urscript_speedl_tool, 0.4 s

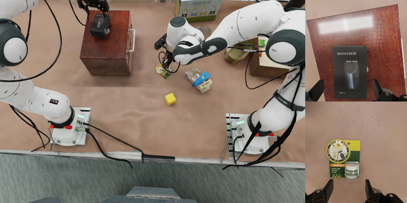R 107 989 604, 0 100 0, 68 0 74, 62. L -301 764 768, 0 100 0, 98 0 -18, 88. Camera 1080, 0 94 34, 100 0 0

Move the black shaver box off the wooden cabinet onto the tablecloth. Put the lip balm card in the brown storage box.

speedl(in_tool([0.010, 0.004, 0.074, 0.00, 0.00, 0.02]), a=5) # right
rq_move(76) # right
speedl(in_tool([0.002, 0.001, 0.072, 0.00, 0.01, -0.01]), a=5) # left
rq_move(0) # left
